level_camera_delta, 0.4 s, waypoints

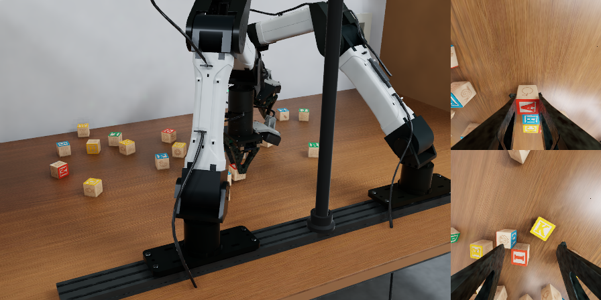R 91 474 1379, 15 92 37, 74 15 -66, 61. L 32 515 1097, -1 100 0, 44 1 -90, 29. Camera 548, 0 39 92, 100 0 0

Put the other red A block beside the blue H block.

R500500500500500500499 L494504491498500501489
